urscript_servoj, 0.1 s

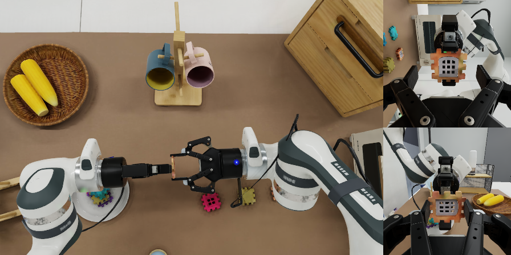R joints -7 15 27 -124 99 107 -139, 488 42 245, -5 100 0, 100 5 0, 54. L joints -3 6 -9 -134 -100 98 50, 484 51 241, 5 -100 -1, 0 -1 100, 87. Camera 487 4 911, 15 -1 -99, -2 -100 1
servoj([-0.1288, 0.2576, 0.4775, -2.1672, 1.7316, 1.8680, -2.4198]) # right
rq_move(97) # right
servoj([-0.0574, 0.1057, -0.1590, -2.3458, -1.7377, 1.7135, 0.8797]) # left
rq_move(2) # left

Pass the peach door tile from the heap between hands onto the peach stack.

servoj([-0.1312, 0.2517, 0.4759, -2.1725, 1.7269, 1.8655, -2.4144]) # right
rq_move(132) # right
servoj([-0.0543, 0.1023, -0.1538, -2.3413, -1.7271, 1.7118, 0.8689]) # left
rq_move(0) # left
